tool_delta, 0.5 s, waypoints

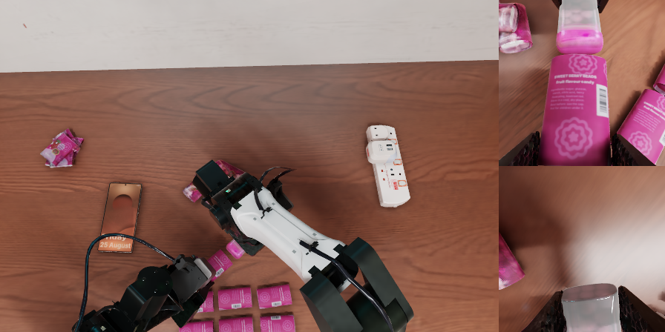R 6 848 233, 10 99 7, 66 -1 -75, 35. L -92 848 144, 57 66 49, 66 -1 -75, 42. Camera 920, 0 91 42, 100 0 0

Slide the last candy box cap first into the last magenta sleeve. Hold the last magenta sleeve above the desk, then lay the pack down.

R472497496500500500495 L500499500500500500495
